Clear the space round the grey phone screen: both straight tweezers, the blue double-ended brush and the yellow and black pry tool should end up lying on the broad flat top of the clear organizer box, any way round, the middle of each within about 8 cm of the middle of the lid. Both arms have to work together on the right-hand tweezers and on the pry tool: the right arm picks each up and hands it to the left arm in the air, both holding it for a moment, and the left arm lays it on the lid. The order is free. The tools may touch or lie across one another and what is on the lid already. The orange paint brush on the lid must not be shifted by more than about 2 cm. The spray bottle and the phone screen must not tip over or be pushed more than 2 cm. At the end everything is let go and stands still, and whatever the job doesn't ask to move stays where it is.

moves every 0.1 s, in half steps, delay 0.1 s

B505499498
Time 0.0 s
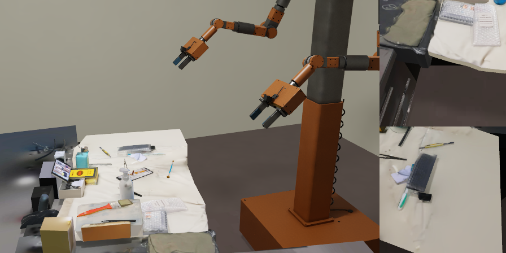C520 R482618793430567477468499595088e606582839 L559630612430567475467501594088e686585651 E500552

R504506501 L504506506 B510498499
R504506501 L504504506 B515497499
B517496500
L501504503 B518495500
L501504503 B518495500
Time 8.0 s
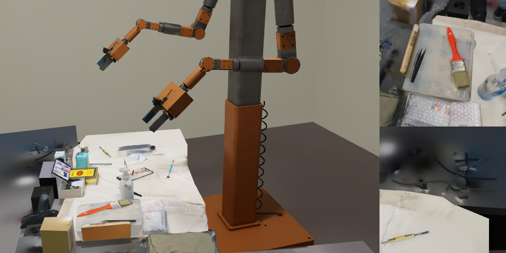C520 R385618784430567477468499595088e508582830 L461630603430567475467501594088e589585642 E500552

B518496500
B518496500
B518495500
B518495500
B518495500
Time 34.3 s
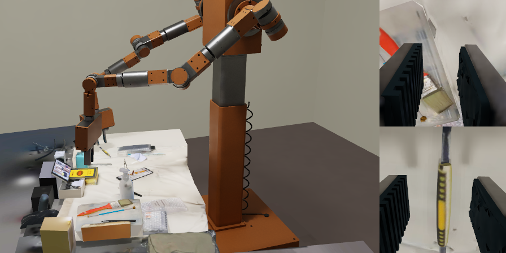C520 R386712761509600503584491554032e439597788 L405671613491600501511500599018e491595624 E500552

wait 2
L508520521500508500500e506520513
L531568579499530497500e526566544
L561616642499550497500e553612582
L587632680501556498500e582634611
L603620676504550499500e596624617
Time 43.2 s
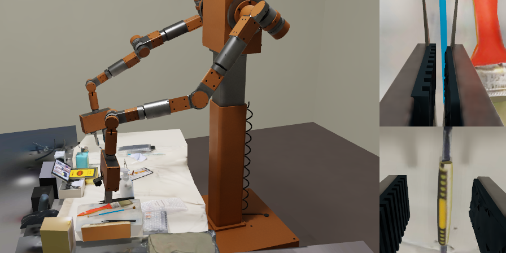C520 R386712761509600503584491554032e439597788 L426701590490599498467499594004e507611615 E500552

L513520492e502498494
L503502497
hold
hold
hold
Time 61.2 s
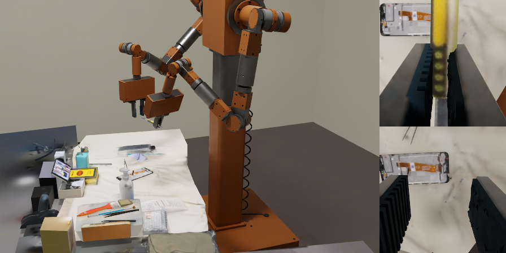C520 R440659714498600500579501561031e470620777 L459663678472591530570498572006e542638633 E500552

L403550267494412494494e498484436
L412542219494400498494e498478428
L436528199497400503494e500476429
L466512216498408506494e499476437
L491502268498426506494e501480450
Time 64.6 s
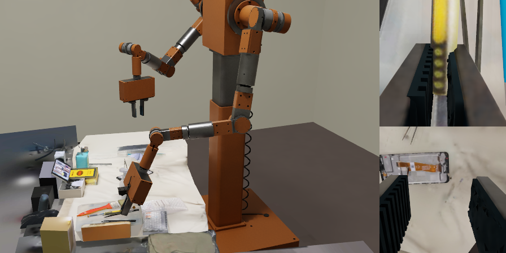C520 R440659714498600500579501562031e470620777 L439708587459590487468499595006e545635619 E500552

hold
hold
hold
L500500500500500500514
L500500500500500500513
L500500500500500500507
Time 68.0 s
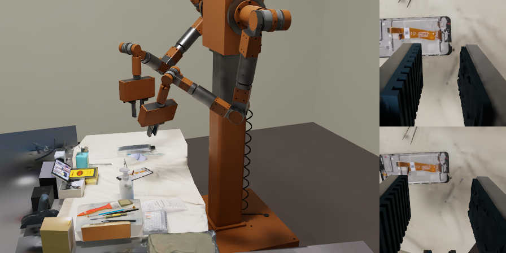C520 R440659714498600500579501562031e470621777 L456673694473590533578500562018e546641664 E500552

hold
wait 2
R494510500498504499500e501502503
R475540500498514499500e502506507
R455576502499524497500e503508511
R443606513499530497500e506512515
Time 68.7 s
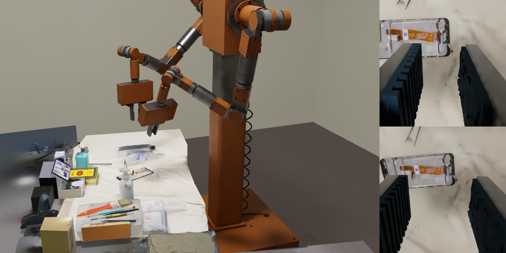C520 R435667714499600498584502554031e471622779 L456674694473591533578500562018e546641665 E500552

R439628526501536498500e506514519
R447640540501538498500e506514519
R459642550503534499500e508514520
R473628552504528499500e505512516
R487598546503520499500e504510514
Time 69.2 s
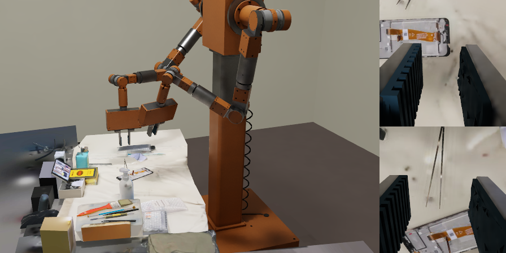C520 R420703723498600499597502525031e472625783 L456674694473591533578500562018e546641665 E500552

R496560530501512498500e503506509
R501522511e499502502
R499504502
hold
hold
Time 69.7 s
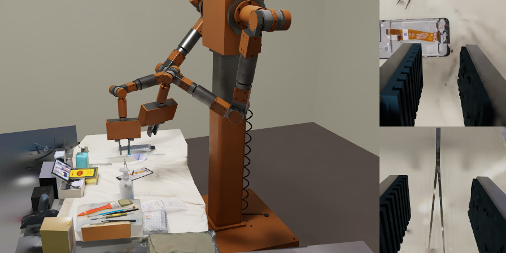C520 R420711728499600500598501520031e473626785 L456674694474591533578500562018e546641665 E500552

hold
R500510500 L498500499500500500511
R500520500 L498500499500500500511
R500520500502502501500 L500502500500500500505
R500518500
R501516498
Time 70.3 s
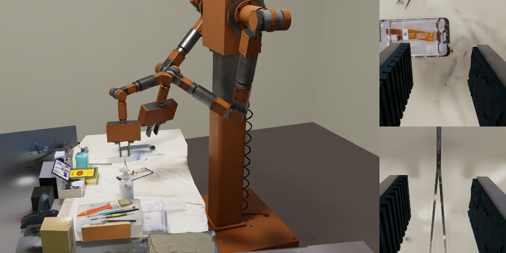C520 R420714728499600500598501519031e473626784 L456674694474591533578500562029e546641665 E500552

R501514498
R500512500
R500512500
R500510500500502500500
R500508500
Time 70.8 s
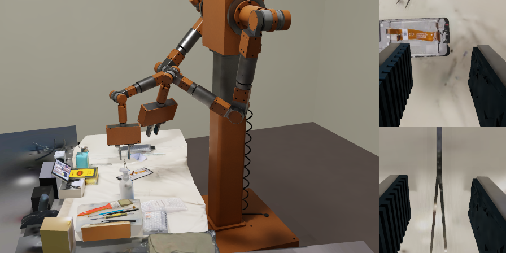C520 R420718727499600500598501518031e472625783 L456674694474591533578500562029e546641665 E500552

R500508500
R500508500
R500508500
R502508501
R502508501
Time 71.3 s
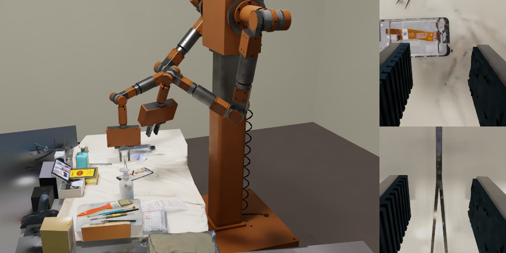C520 R420720727499600500598501518031e471624783 L456674694474591533578500562029e546641665 E500552

R500508500
R500506500
R501506498
R500508500
R500508500
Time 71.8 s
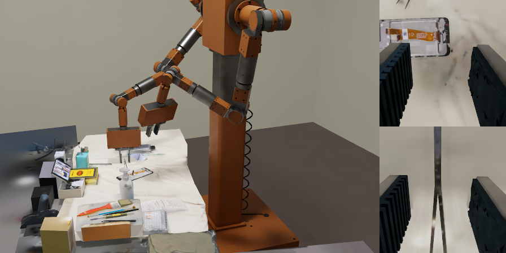C520 R420722727499600500598501518031e471623782 L456674694474591533578500562029e546641665 E500552

R500508500
R500504500
hold
hold
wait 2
R500502500500500500468
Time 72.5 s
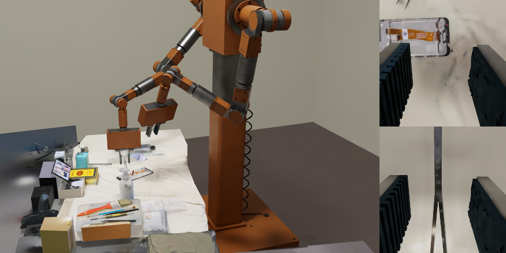C520 R420723728499600501598501518031e471623782 L456674694474591533578500562029e546641665 E500552

R500502500500500500468
R500500500500500500479
R500500500500500500491
hold
hold
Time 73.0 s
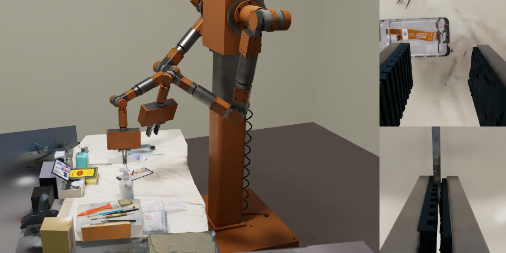C520 R420723727499600500598501518001e471623782 L456674694474591533578500562029e546641665 E500552

hold
R500488500
R500476500
R514450490500494500499
R528426480500488500499
R516454482498492499499
R504492495
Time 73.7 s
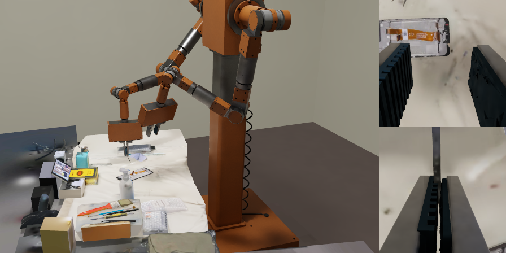C520 R423711724499600500597501523001e474626783 L456674694474591533578500562029e546641665 E500552

hold
hold
hold
R509482486500494500499e504500495
R534436454499476502499e509498486
R568392427497456501499e515498480
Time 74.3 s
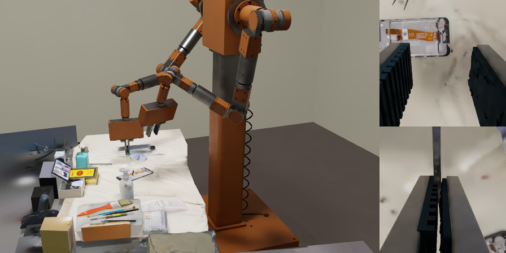C520 R427705721500600500595500530001e475626782 L456674694474591533578500562029e546641665 E500552

R592370423497448501499e517494474
R595382440499450502499e514494475
R565424462499466502499e510494482
R526470485499486502499e503498490
R503494497
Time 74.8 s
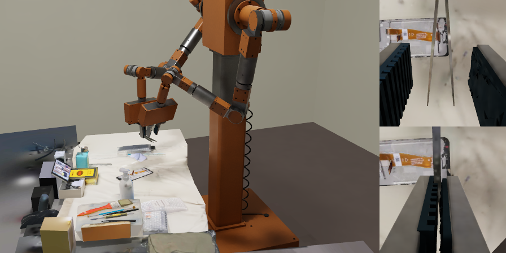C520 R446681708499600499579501562001e479625777 L456674694474591533578500562029e546641665 E500552

hold
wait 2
R507484492500502500499
R511466485
R509466484
R506474487
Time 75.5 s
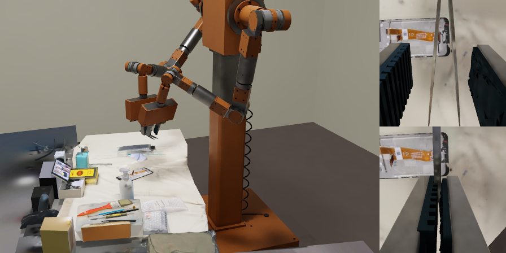C520 R447677706499600500579501561001e479624775 L456674694474591533578500562029e546641665 E500552

R504482493
R501488496
R501496498
hold
hold
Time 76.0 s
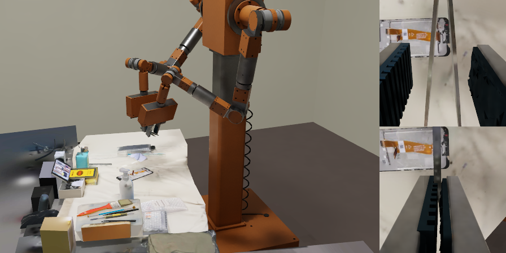C520 R448673705499600500579501562001e478623774 L456674694474591533578500562029e546641665 E500552

hold
L500500500500500500470
L500500500500500500470
L500500500500500500480
L500500500500500500493
L500500500500500500493
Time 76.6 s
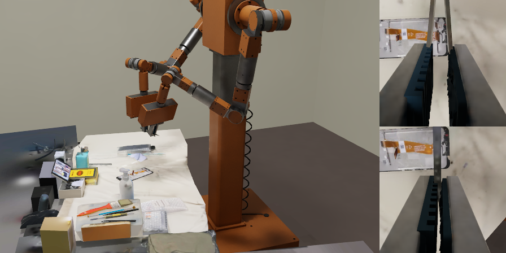C520 R448673705499600500579501561001e478623774 L456674694474591533578500562007e546641665 E500552

L500500500500500500493
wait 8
R500500500500502500530
R500500500500502500530
R500500500500500500522
R498500499500500500509
hold
hold
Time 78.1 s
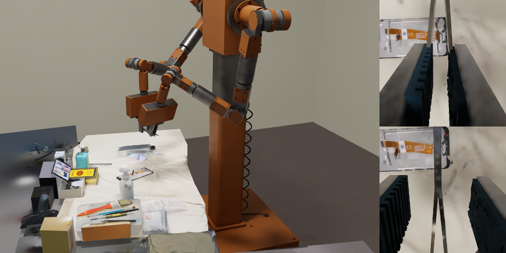C520 R448673705499600500579501561031e477622774 L456674694474591533578500562007e546641664 E500552

hold
R489482513 L511482487
R481464525 L521464475
R466442541 L530442459
R456426553 L539426445
R469456530 L521456467
R490490505 L501490492
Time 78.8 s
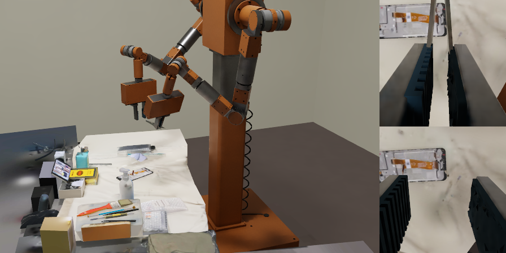C520 R440659714498600499580502560031e472621777 L464661684474591533578500562007e545641661 E500552

L500500500
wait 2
L490506480500494500493e497500491
L465524428495474496493e486500464
L435538357490448491493e473496434
L416540292490430491493e462488410
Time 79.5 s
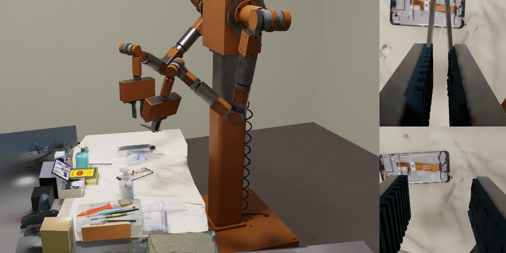C520 R440659714498600499580502561031e471621778 L456666669471593525564499577007e542640653 E500552

L411526242493416496493e458480396
L421506212493408502493e458472390
L441486214496410507493e461466395
L463472240501420511493e467462407
L481466292503438511493e473466428
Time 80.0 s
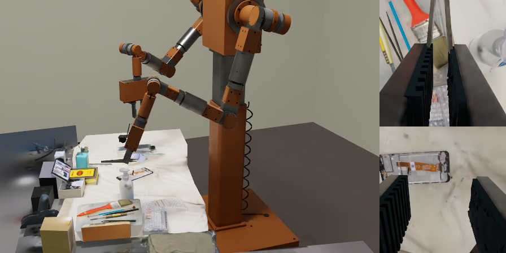C520 R440659714498600499580502561031e471621778 L438666597461592494487501599007e533634630 E500552

L494474376502464507493e484478457
L498490455501486503493e495492484
L499498491
L500500500
hold
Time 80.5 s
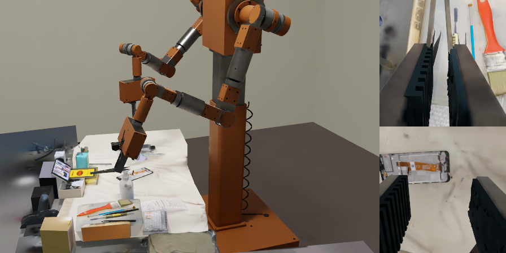C520 R440659714498600499580502561031e471621778 L438663580460591488470500595007e530630621 E500552

hold
L496518499e504504501
L490562497e512508508
L487612496e520514515
L497650501e526518517
L511658506e528518518
L521636507e524516516
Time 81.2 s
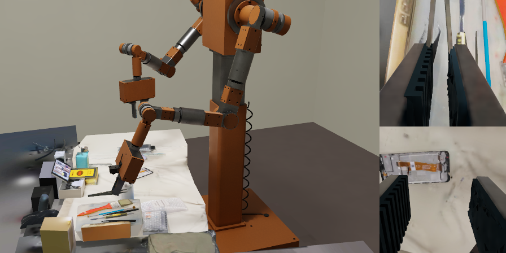C520 R440659714498600499579502561031e471621778 L435692580459590487470499595007e534633624 E500552

L519588506e515510511
L510534503e507504504
L502506501
hold
hold
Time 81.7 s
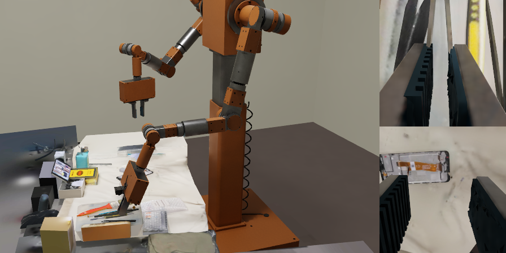C520 R440659714498600499579502561031e471621778 L438704581460591488470500595007e537634626 E500552

hold
L500502500
L500506500
L500508500
L500508500
L500508500
L500508500
L499508502498502499493
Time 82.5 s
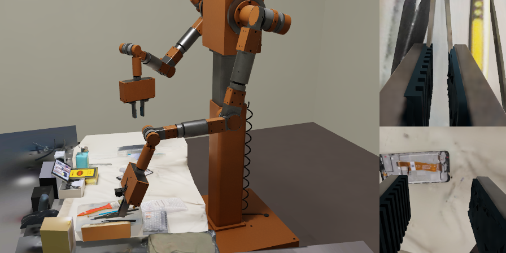C520 R440659714498600499579502561031e471621778 L438706581460591488470500595007e537634626 E500552

L499508502
L500508500
L500508500
L500504500
hold
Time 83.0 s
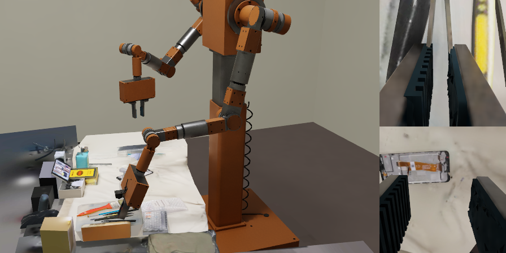C520 R440659714498600499579502561031e471621778 L438708581460591487471500596007e537634626 E500552

hold
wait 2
L500500500500500500514
L500500500500500500511
L500502500500500500506
hold
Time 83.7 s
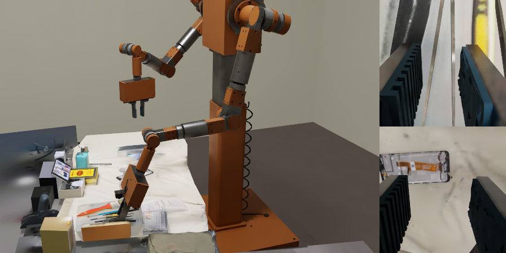C520 R440659714498600499579502561031e471621778 L438708580460591487471500596018e537634626 E500552

hold
hold
L504488501
L510478503
L518452489
L527428475
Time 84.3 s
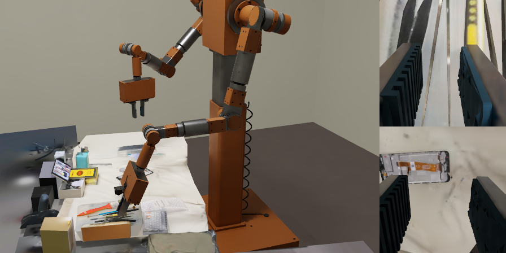C520 R440659714498600499579502561031e471621778 L438703581460591488471500596018e538635625 E500552

L539420458
L547420446
L551420441
L551420441
L528454465
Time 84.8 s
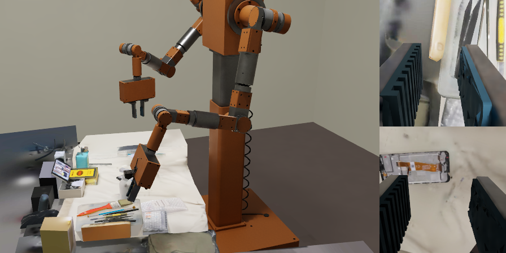C520 R440659714498600499580502561031e471621778 L451679567460591488471500596018e545634617 E500552

L506490489
hold
hold
hold
hold
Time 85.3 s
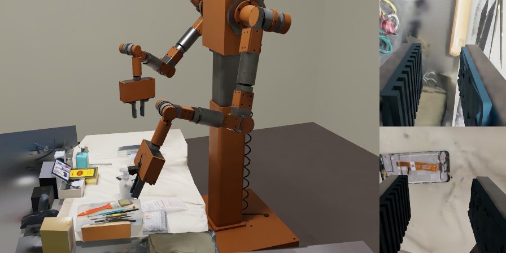C520 R440659714498600499579502561031e471621777 L453677565459590487471501596018e546633615 E500552

hold
hold
hold
hold
hold
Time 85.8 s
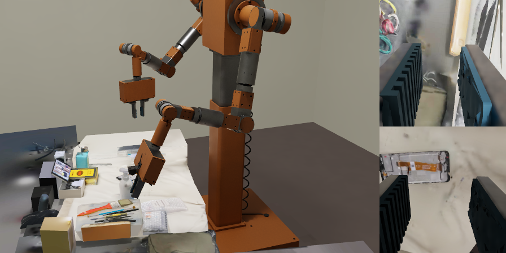C520 R440659714498600499579502561031e471621777 L453678565459590487471501596018e546633615 E500552

hold
hold
hold
hold
hold
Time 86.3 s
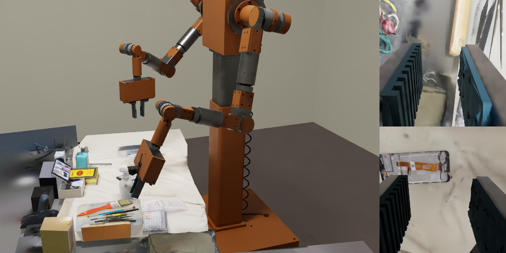C520 R440659714498600499579502561031e471621777 L453678565459590487471501596018e546633615 E500552

done
